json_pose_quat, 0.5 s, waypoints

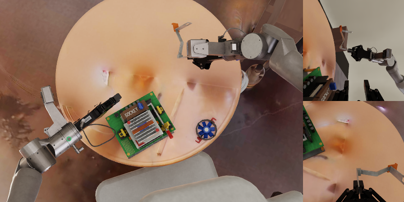R 469 -208 154, 34 55 -77, 94 -29 21, 2. L 391 50 219, 38 -92 -13, -9 -18 98, 31. Camera 113 32 1304, 22 -7 -97, -30 -95 0
{"right": {"position": [0.469, -0.208, 0.154], "rotation": [0.115, -0.735, -0.586, -0.321], "gripper": 0.002}, "left": {"position": [0.391, 0.050, 0.219], "rotation": [0.635, 0.747, 0.088, 0.177], "gripper": 0.031}}

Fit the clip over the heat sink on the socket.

{"right": {"position": [0.437, -0.094, 0.211], "rotation": [0.253, -0.695, -0.456, -0.495], "gripper": 0.000}, "left": {"position": [0.426, 0.040, 0.241], "rotation": [0.705, 0.663, 0.198, 0.156], "gripper": 0.030}}
